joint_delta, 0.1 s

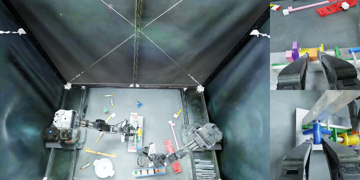R joints 34 12 33 104 -48 -99, -100 -51 80, 40 68 -61, 85 -3 52, 13. L joints 3 12 43 3 -31 4, 17 -15 90, 0 -91 -41, -100 4 -9, 13. Camera -219 19 1244, 45 -2 -89, 1 -100 2

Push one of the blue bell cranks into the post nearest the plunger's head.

R494506490500504496487 L500500500500500500487
